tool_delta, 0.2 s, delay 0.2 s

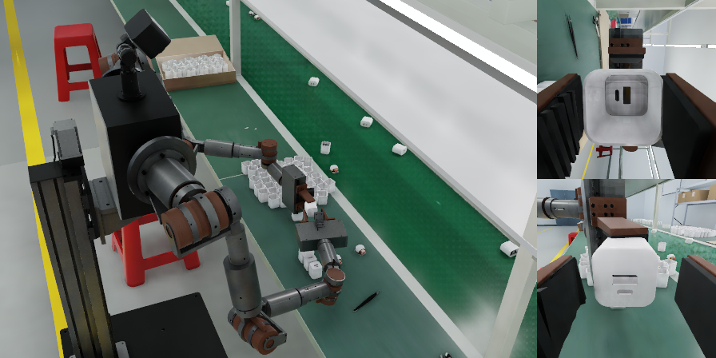R 144 1196 1550, -15 -1 99, 99 -1 15, 50. L 133 1198 1602, 47 -1 -88, 0 -100 1, 36. Camera 1342, 0 56 83, 100 0 0

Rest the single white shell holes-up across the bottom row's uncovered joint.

R500499512500500500479 L499499500501500500494
